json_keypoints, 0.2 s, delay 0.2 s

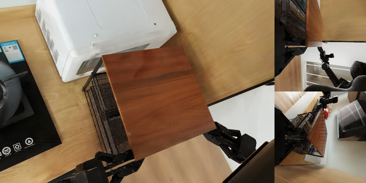R 127 -387 243, 79 55 -29, 57 -82 -1, 11. L 131 -118 246, -4 -99 -13, -100 3 4, 6. Camera 197 153 817, 16 -51 -85, -36 -83 43
{"right": {"points": [33.1, -452.9, 277.5, 118.6, -374.4, 243.3, 136.4, -400.3, 243.0]}, "left": {"points": [135.7, 1.2, 261.7, 118.0, -117.1, 246.0, 144.4, -118.0, 245.0]}}

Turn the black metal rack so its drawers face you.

{"right": {"points": [16.4, -439.6, 285.0, 104.5, -365.4, 249.9, 115.9, -381.9, 249.5]}, "left": {"points": [141.0, 12.0, 265.9, 128.1, -106.7, 250.3, 148.0, -107.1, 249.7]}}
